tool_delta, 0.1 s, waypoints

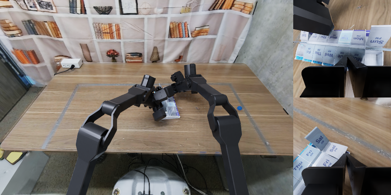R 152 591 654, -41 67 62, 84 1 54, 0. L 76 592 511, 57 74 35, 29 22 -93, 0. Camera 632, -1 72 70, 100 1 0

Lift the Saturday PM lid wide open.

R522481493500500501501 L495504504497497500500
